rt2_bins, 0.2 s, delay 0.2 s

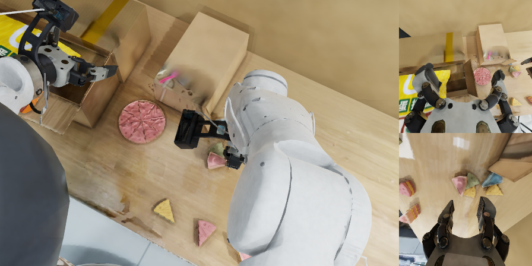R 469 -60 56, -2 12 -99, 97 25 1, 55. L 465 253 215, 82 -10 -56, -12 -99 0, 120. Camera 154 -152 965, 33 18 -93, 48 -88 0

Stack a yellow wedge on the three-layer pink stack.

0 128 128 128 128 127 129 137 128 128 128 128 128 128 0
